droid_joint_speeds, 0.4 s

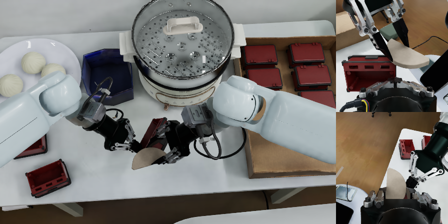R joints 0 45 -50 105 28 -28 -50, 359 38 189, -12 64 -76, 97 23 4, 45. L joints -6 -44 63 -85 -27 -5 66, 384 62 130, -31 -60 -74, -87 50 -4, 3. Camera 91 18 1094, 39 -3 -92, -8 -100 0

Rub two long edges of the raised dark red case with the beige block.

[0.08, 0.01, 0.01, -0.28, -0.01, 0.21, -0.19, 1.00, 0.00, 0.00, 0.00, 0.00, 0.00, 0.00, 0.00, 1.00]
